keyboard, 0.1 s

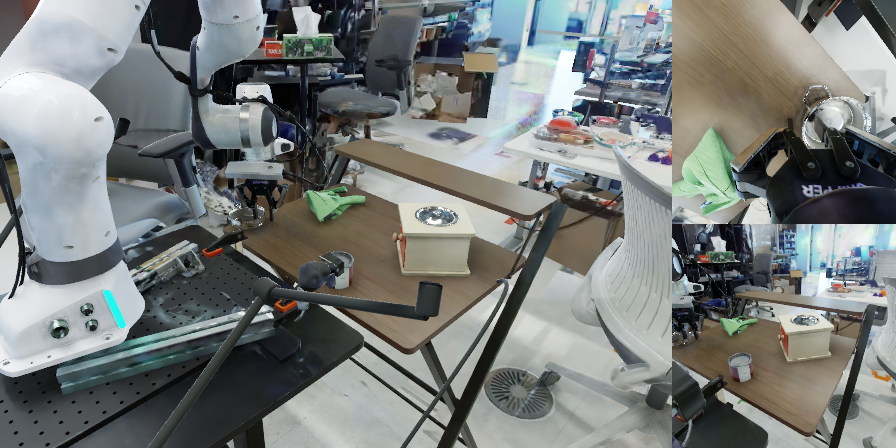R -193 576 1116, 0 100 0, -100 0 7, 40. Camera 600, 0 47 88, 100 0 0

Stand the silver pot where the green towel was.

> x1
